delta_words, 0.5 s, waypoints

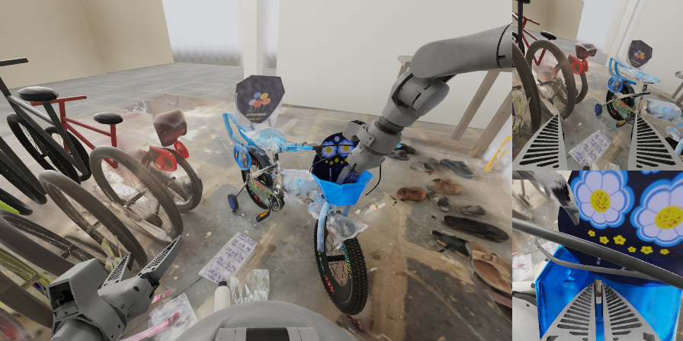R 283 424 541, -19 96 23, 90 7 43, 10. L -240 429 304, -2 33 95, 94 -32 12, 119. Base. Camera 997, 0 56 83, 100 0 0

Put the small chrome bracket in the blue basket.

R left 2 down 11 close 4 B500500500
